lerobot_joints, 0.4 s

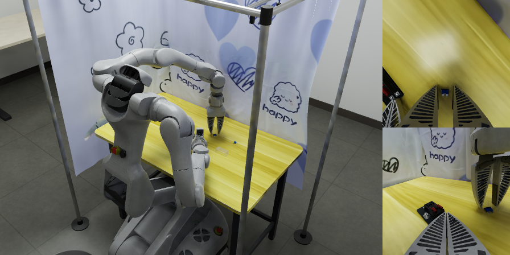R joints -89 -24 -25 -118 15 -21 10, 466 68 19, 68 65 -34, 66 -74 -10, 0. L joints -31 -7 150 -50 129 8 58, 574 15 23, -1 0 -100, 74 -67 0, 34. Camera -849 -995 1239, 63 53 -56, 64 -77 0
{"right_j1.pos": -88.6, "right_j2.pos": -24.5, "right_j3.pos": -25.3, "right_j4.pos": -118.2, "right_j5.pos": 14.7, "right_j6.pos": -20.9, "right_j7.pos": 9.9, "right_grip.pos": 0, "left_j1.pos": -31.0, "left_j2.pos": -6.5, "left_j3.pos": 149.8, "left_j4.pos": -49.6, "left_j5.pos": 128.9, "left_j6.pos": 8.3, "left_j7.pos": 57.5, "left_grip.pos": 29}

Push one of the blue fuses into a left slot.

{"right_j1.pos": -88.6, "right_j2.pos": -24.5, "right_j3.pos": -25.3, "right_j4.pos": -118.2, "right_j5.pos": 14.7, "right_j6.pos": -20.9, "right_j7.pos": 9.9, "right_grip.pos": 0, "left_j1.pos": -30.4, "left_j2.pos": -6.8, "left_j3.pos": 149.9, "left_j4.pos": -48.8, "left_j5.pos": 129.2, "left_j6.pos": 8.3, "left_j7.pos": 57.8, "left_grip.pos": 26}
